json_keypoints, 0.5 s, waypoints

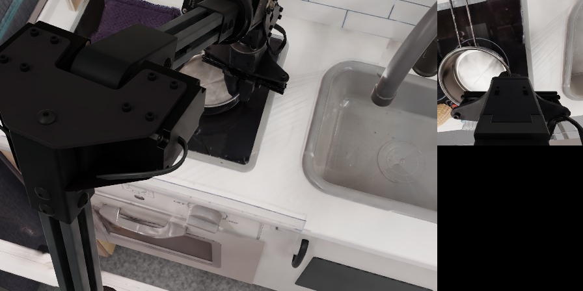R 317 -33 103, -1 0 -100, -15 -99 0, 7. Camera -1 -104 659, 39 12 -91, 30 -95 0
{"arm": {"points": [318.8, -32.9, 223.3, 319.1, -19.3, 103.3, 315.0, -46.1, 103.3]}}

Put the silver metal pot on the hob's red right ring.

{"arm": {"points": [320.7, -32.4, 212.8, 323.4, -9.6, 92.8, 316.4, -54.9, 92.8]}}
